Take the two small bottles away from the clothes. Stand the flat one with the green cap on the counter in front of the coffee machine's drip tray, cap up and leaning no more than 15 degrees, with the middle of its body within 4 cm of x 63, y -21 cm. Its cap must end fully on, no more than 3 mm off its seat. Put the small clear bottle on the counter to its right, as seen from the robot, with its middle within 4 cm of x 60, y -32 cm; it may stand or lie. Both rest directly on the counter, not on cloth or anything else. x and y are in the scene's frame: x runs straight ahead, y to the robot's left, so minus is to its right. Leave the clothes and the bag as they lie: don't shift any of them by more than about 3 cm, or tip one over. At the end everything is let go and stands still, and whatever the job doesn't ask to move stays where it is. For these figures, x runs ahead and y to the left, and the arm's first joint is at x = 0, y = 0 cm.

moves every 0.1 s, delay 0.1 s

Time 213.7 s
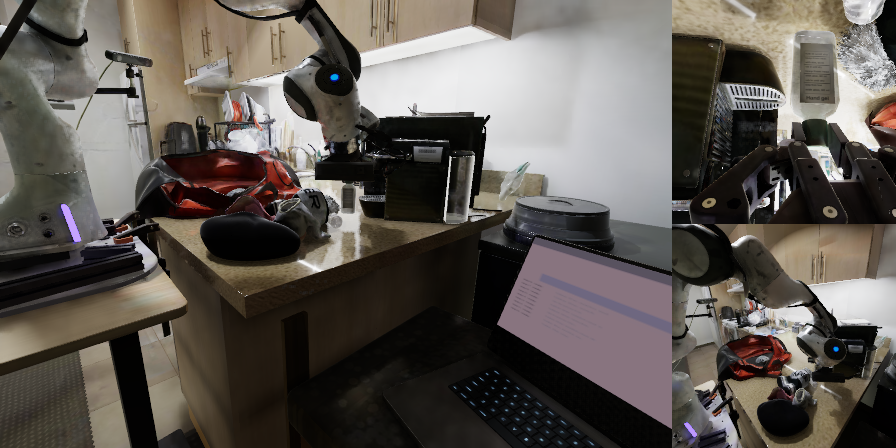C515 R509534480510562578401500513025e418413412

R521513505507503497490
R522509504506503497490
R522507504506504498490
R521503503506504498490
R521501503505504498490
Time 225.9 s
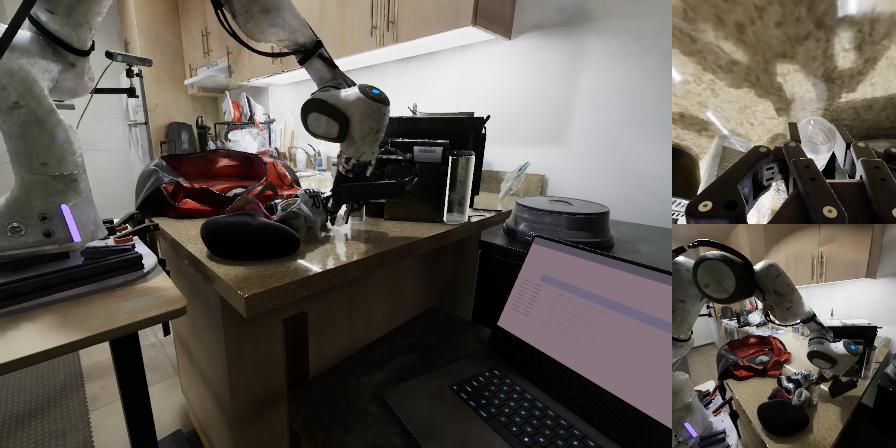C515 R502556461480586547408500461032e426423416

R514472480
R511478484
R508487489497498500490
R505494492497498500490
R504498494497498501490
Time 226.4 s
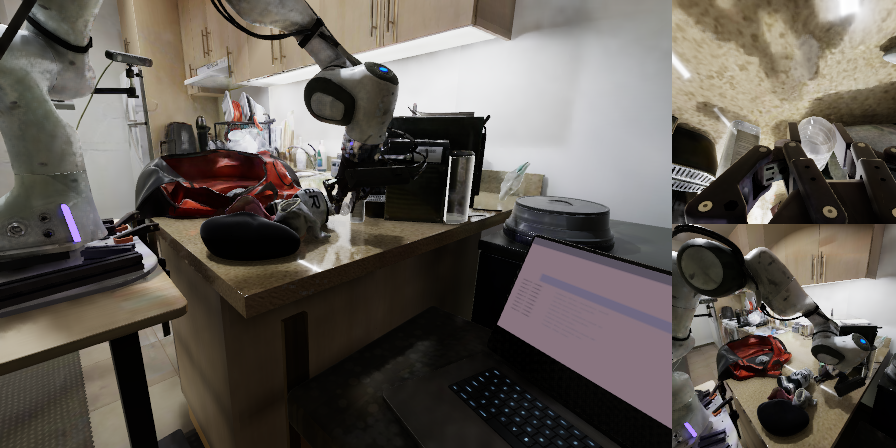C515 R504549457481585549407502462032e424420414

R504499494497498501490
R504499494497498501490
R504499494497498500490
R505499495497498500490
R504499497
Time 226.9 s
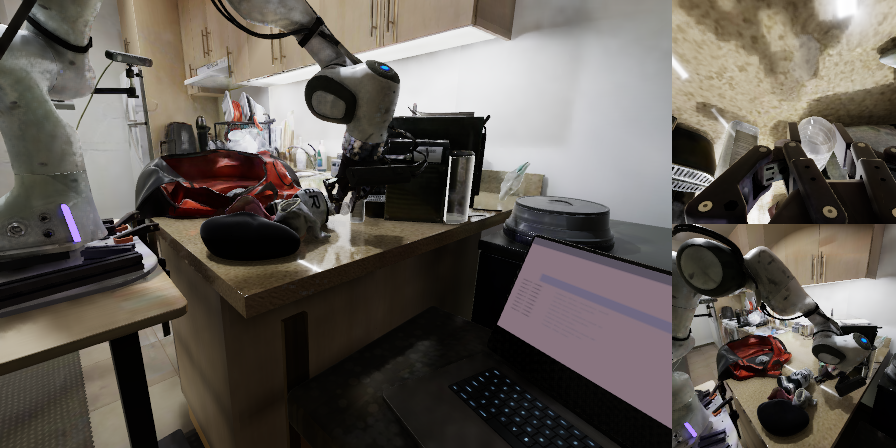C515 R505549455481586547408501460032e424420414

R503500499
R502502501
R501503502
R500503502
R500503502
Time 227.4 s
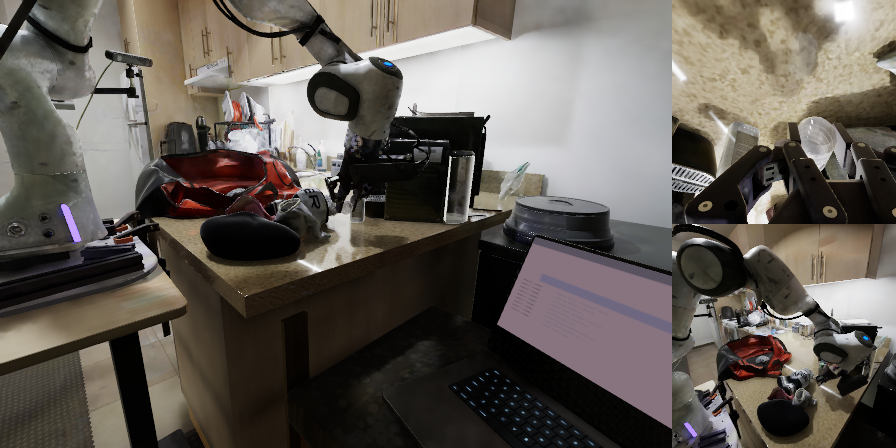C515 R505548455480586546408500460032e424420414

R501503501
R501502500
R502502499
R502501499
hold
